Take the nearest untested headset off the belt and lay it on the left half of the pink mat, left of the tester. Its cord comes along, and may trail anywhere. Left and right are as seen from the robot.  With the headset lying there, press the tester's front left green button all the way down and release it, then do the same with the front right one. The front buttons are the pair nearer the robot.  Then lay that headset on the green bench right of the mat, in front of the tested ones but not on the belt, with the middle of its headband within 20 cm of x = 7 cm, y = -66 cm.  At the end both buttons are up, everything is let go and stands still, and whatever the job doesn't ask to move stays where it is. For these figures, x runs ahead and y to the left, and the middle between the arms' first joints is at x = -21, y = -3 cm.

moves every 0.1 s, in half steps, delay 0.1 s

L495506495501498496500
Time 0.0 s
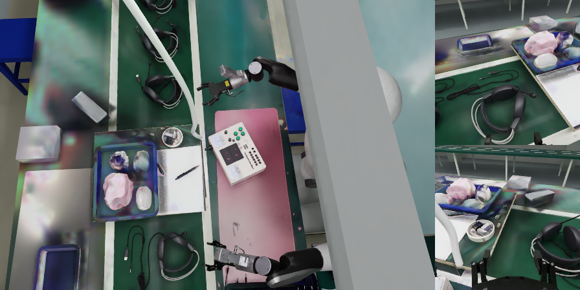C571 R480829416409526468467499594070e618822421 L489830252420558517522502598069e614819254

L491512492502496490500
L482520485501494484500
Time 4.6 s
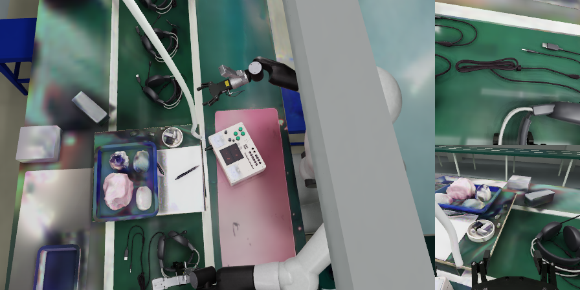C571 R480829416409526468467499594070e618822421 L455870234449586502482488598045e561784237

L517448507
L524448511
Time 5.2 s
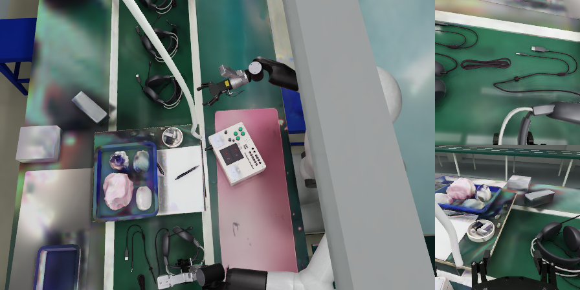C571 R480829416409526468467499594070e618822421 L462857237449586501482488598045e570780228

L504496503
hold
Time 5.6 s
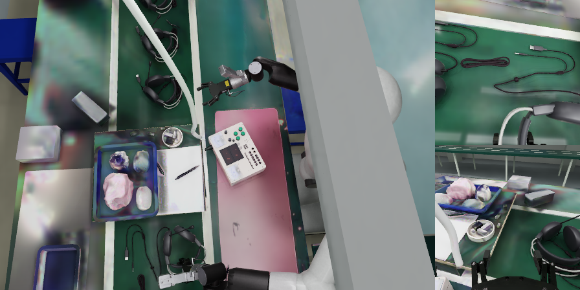C571 R480829416409526468467499594070e618822421 L463856237449586502482487598045e572781227

L530500514500494500490
L549504523502492500490
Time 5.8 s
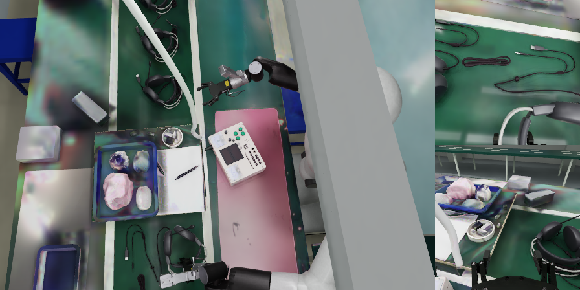C571 R480829416409526468467499594070e618822421 L464856238449586501480487597045e574781227

L560502527500490500490
L566504530500490500490
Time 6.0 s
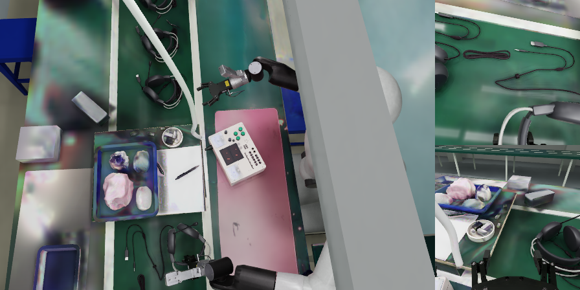C571 R480829416409526468467499594070e618822421 L470856241449586499476487596045e578781225

L565504532500490500490
L566504528500490500490
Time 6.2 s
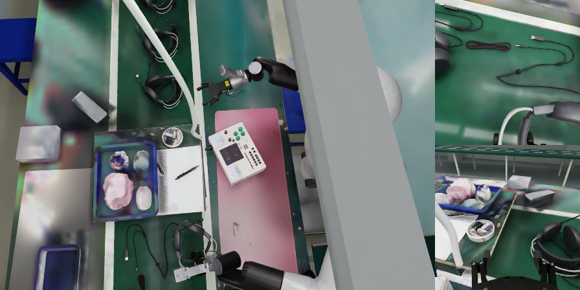C571 R480829416409526468467499594070e618822421 L476856244449586496472487595045e582781222

L566504530500490500490
L566504528500490498490
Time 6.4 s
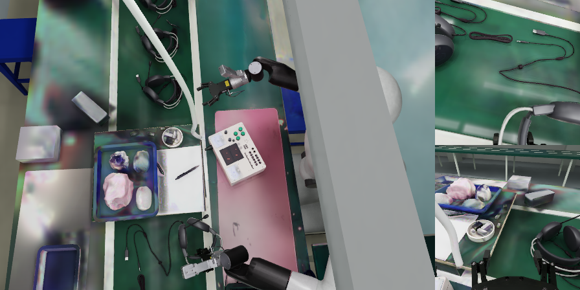C571 R480829416409526468467499594070e618822421 L483856247449586494468487594045e586780221

L565504532502490498490e536502490
L564502530500490500490e536502492
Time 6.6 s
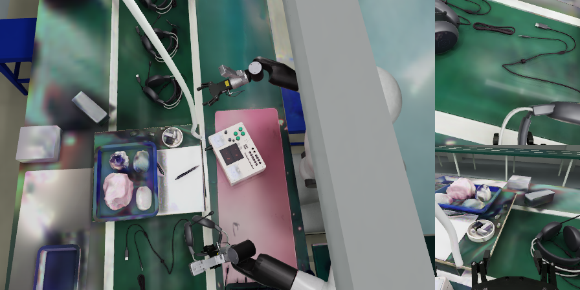C571 R480829416409526468467499594070e618822421 L489856250449586492464487593045e590780219

L567506533500490500490
L567506533500490498490
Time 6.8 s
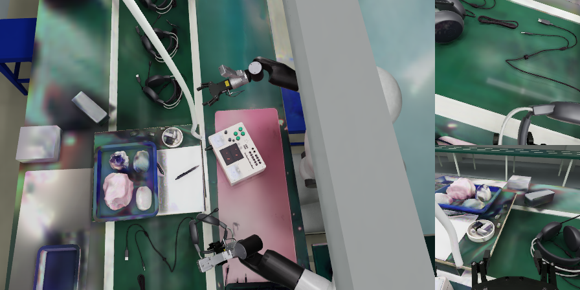C571 R480829416409526468467499594070e618822421 L496857252449586490460487591045e593780219

L567504533502490498490
L565504532502490498490
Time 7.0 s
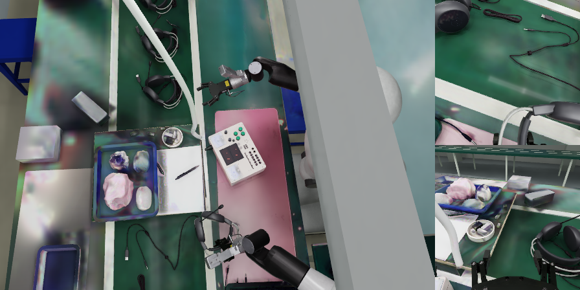C571 R480829416409526468467499594070e618822421 L502857256450586488456487589045e596779218

L568506531500490498490
L567506533500490500490
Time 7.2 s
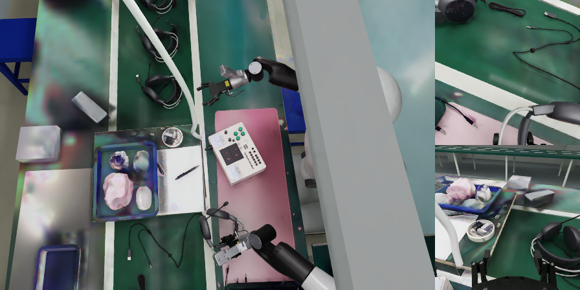C571 R480829416409526468467499594070e618822421 L509857259451586486453487587045e598778217

L567506533500490500490
L567506533500492498490
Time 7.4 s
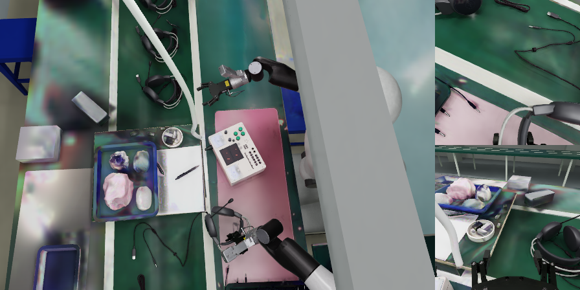C571 R480829416409526468467499594070e618822421 L515857262451586484449487585045e599778217

L565508532500492498490
L563518532500492498490
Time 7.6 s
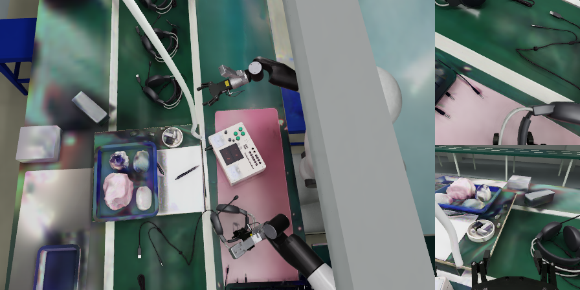C571 R480829416409526468467499594070e618822421 L522858264452586482446487583045e600779217

L559524533502494498490
L540518524
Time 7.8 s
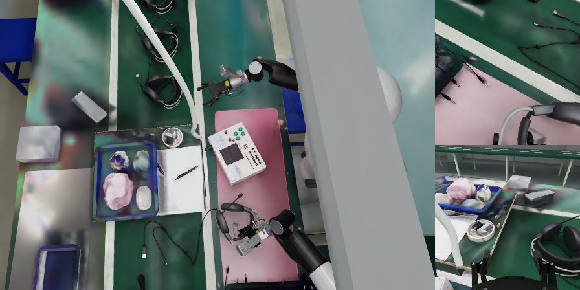C571 R480829416409526468467499594070e618822421 L528859267452586480443487581045e601780218

L529520518
L524524515
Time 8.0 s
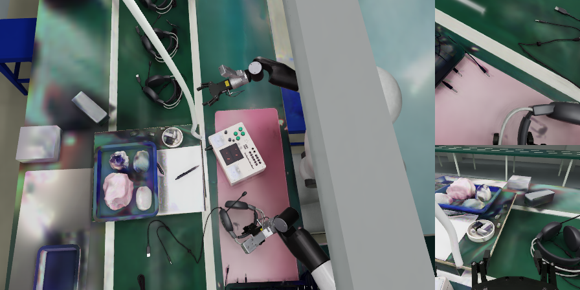C571 R480829416409526468467499594070e618822421 L531861269453586480442487581045e602782218

L526528515500498498490
L520522512
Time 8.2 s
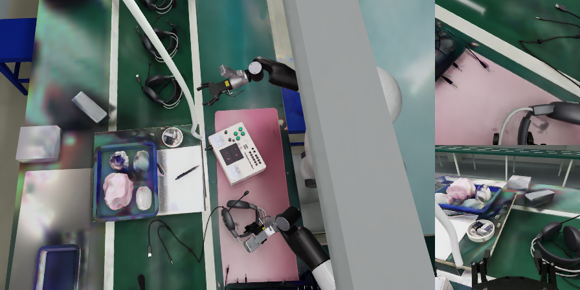C571 R480829416409526468467499594070e618822421 L534864270453586480442487581045e603783219

L515514509
L511512506
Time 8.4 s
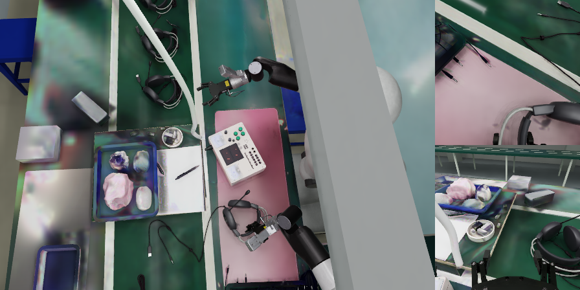C571 R480829416409526468467499594070e618822421 L535865271453586480442487580045e603784219

L509512506
L509512508
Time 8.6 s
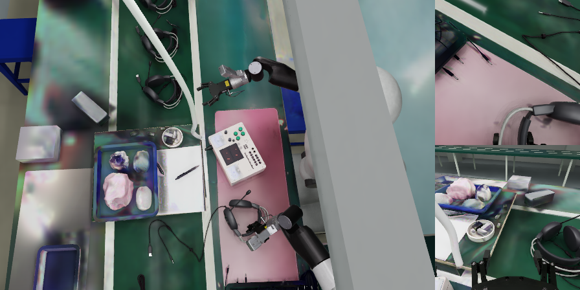C571 R480829416409526468467499594070e618822421 L536866271453586479442488580045e603785220

L509512508
L509512506
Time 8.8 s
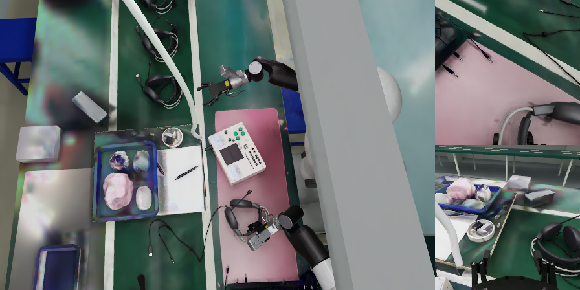C571 R480829416409526468467499594070e618822421 L537868272453586479442488580045e603785220

L509512506
L505508505
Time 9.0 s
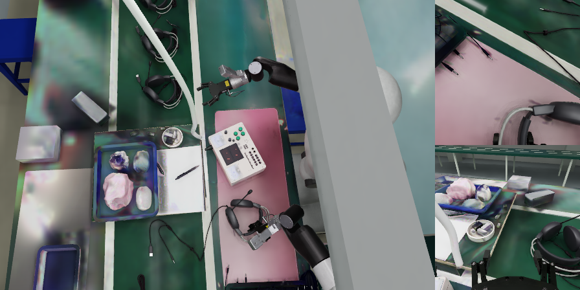C571 R480829416409526468467499594070e618822421 L538869272453586479442488580045e604786220

L501504504
hold
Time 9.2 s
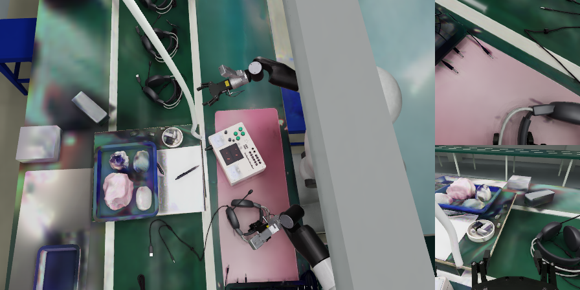C571 R480829416409526468467499594070e618822421 L538869272453586479442488580045e604786220

hold
hold
L500502502500500500526
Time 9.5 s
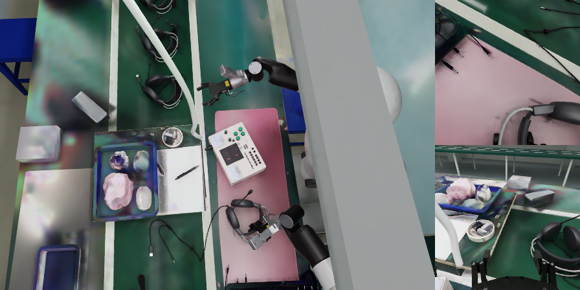C571 R480829416409526468467499594070e618822421 L538869272453586479442487580045e604786220

L500500502500500500526
L502500502500500500522
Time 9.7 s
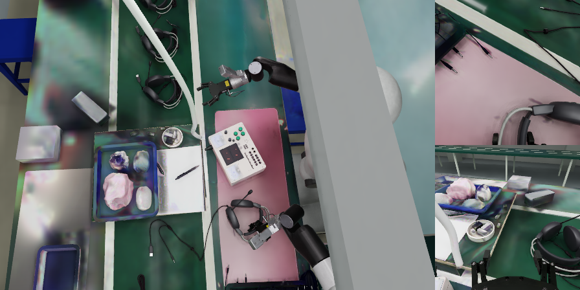C571 R480829416409526468467499594070e618822421 L538869272453586480442487580055e604787220

L502500500500500500507
hold
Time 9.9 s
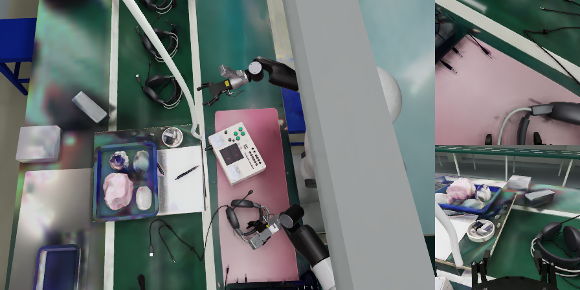C571 R480829416409526468467499594070e618822421 L538869272453586480442487580068e604787220

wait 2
R507504495503496496491 L495486495
R516506491507494493491 L488472490
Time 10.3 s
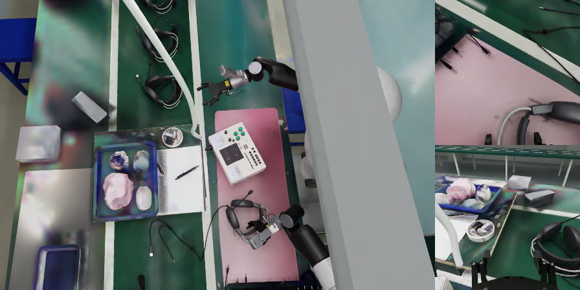C571 R481829416409526468466499594069e618822421 L538869273453586480442487580069e604786220

R528510483512490488485 L475452479
R535514476515486482489 L469440472
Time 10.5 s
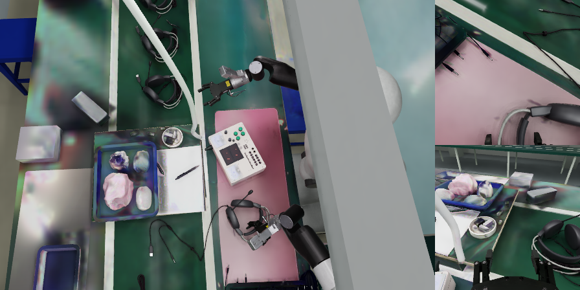C571 R483830415411530467464497593061e619821423 L537866272454587480442487580069e603784219

R526508482512488488494 L474452477
R530510479515486486490 L473458471497504506500
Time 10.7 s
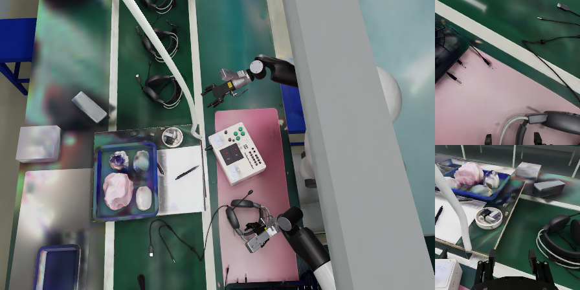C571 R486831413414537464460495591053e620819426 L535861269454587480442487580069e603780218

R544518471518482477490 L473456460495508503500
R549516466523478476485 L467454447491510504500
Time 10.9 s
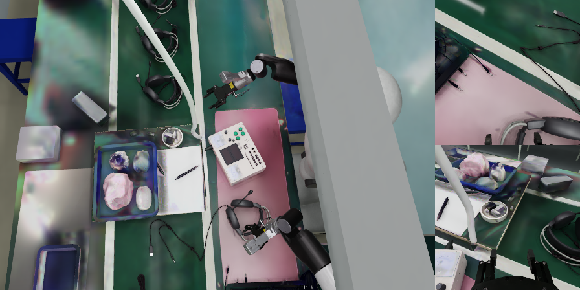C571 R489833410419544462455493589047e621817430 L533857267453586481444487582069e604776216

R549516468522478478490 L467458445491512506500
R549516468522478478485 L470462442491512506500
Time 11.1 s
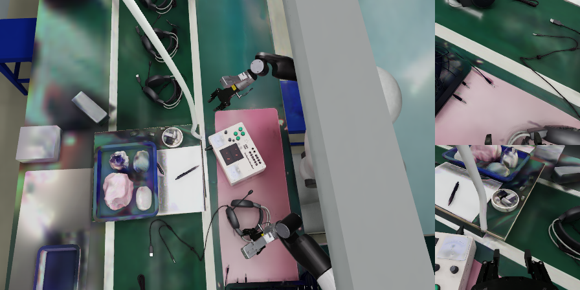C571 R494835407426554460447490584038e621814435 L530853262451585481447489584069e605769214

R548516470523478476489 L470462440489512506500
R546516470523478476485 L470462440489512506500
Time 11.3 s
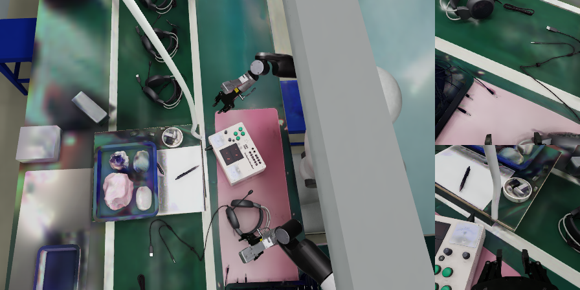C571 R500837404435564459440489579030e619811441 L527849257448583481452490587069e607763213

R544514471522478478490 L470462440489510506500
R546514470522478478486 L471462438489510504500
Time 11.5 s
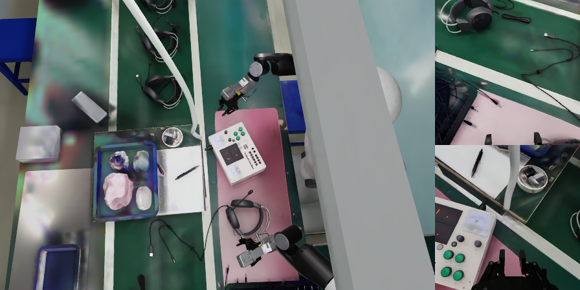C571 R505839401444573460433489574021e616807447 L524845251446582480456492590069e608757213

R546514472524478478490 L470462442491512504500
R544512469522478478485 L468460439489512506500
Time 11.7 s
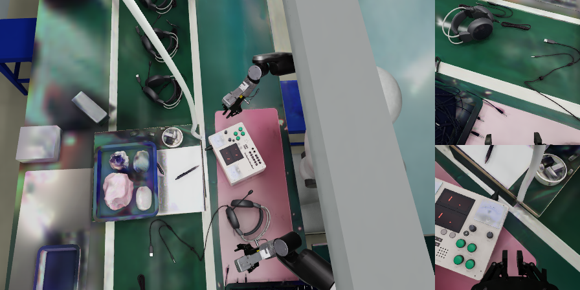C571 R510841398454580462427490568012e612803452 L521842246444580481461494592069e610751213

R544512471522478478490 L470462440489510506500
R523504484514486488500 L481476462493506505500
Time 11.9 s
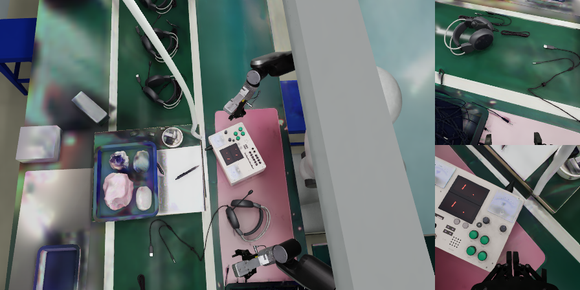C571 R515843394464587466421492561001e606799456 L519839240441579481465497594069e612746213

R521504486512488490500 L487482471495504503500
R532510481515486484500 L488484475496504501500
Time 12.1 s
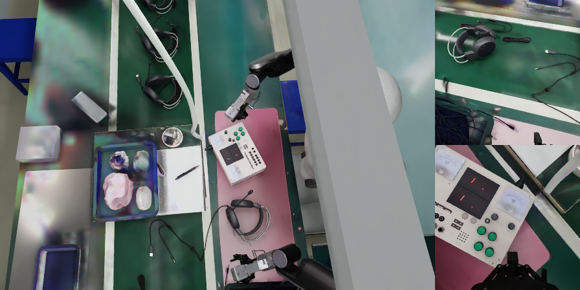C571 R518844393470590468418493557000e601796459 L517837237440578481467498594069e613744213

R525506484514486488500 L489482474495502503500
R518504493516490491500e412372547 L490488488
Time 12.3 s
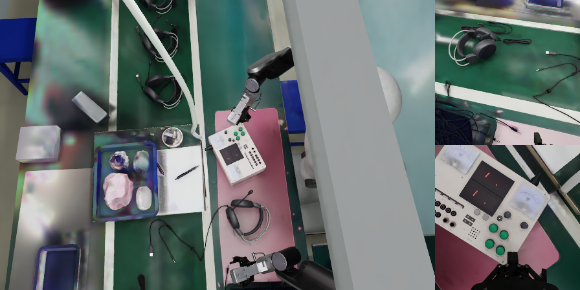C571 R522845390477592469414496552000e595790461 L516835235440577480468499595069e613742214

R514504501518492491500e418388528 L495494493
R504500509515494495500e435420512 L497498495
